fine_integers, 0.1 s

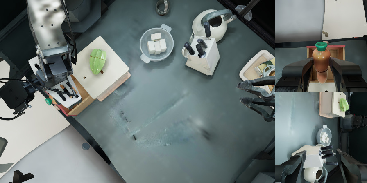R 90 -131 254, -18 74 -65, 2 67 75, 55. L -239 211 167, -46 2 -89, 8 100 -1, 28. Camera -123 10 713, 9 9 -99, 70 -72 0
9002,-13069,25384,869,-27061,-12160,5493,-23877,21149,16672,-1084,-26624,-57,2798

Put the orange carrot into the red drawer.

9010,-13074,25409,864,-27059,-12168,5562,-24154,22079,15883,-985,-26550,-218,0
